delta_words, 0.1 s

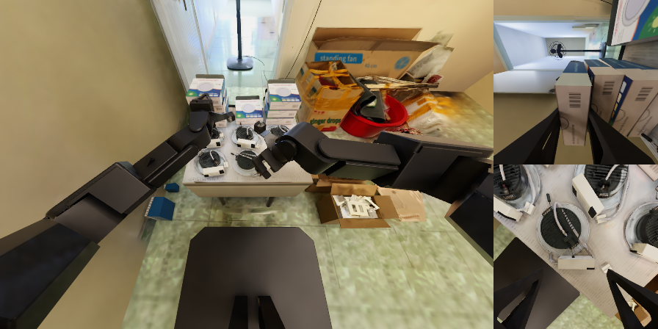R 74 395 245, -24 94 26, 73 0 68, 99. L -147 323 465, -1 1 100, 0 100 -1, 37. Base. Camera 463, 0 86 51, 100 0 0

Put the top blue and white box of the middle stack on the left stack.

R down 3 near 2 tipaway 0 L right 0 tipaway 0 close 2 B500500500
